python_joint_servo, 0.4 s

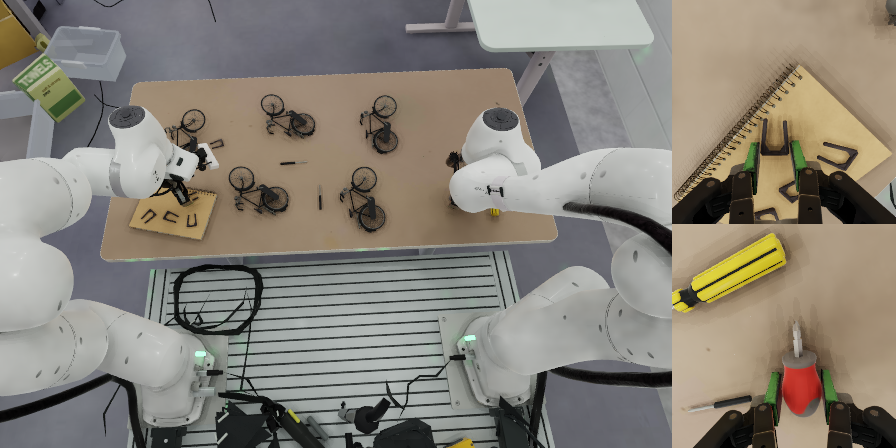R joints 33 -18 -25 -160 -13 142 141, 367 -344 19, 1 0 -100, -87 49 -1, 33. L joints -20 -13 19 -154 6 142 54, 407 387 31, 0 0 -100, -88 -47 0, 26. Camera -143 4 1028, 41 -2 -91, -5 -100 0
right.servo_j([0.580, -0.306, -0.431, -2.786, -0.218, 2.487, 2.455])
right.gripper.move(0.033)
left.servo_j([-0.355, -0.222, 0.325, -2.683, 0.113, 2.478, 0.949])
left.gripper.move(0.026)

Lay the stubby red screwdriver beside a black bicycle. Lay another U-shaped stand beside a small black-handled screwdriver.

right.servo_j([0.693, -0.398, -0.434, -2.742, -0.241, 2.354, 1.950])
right.gripper.move(0.000)
left.servo_j([-0.427, -0.311, 0.212, -2.597, 0.083, 2.294, 0.822])
left.gripper.move(0.000)
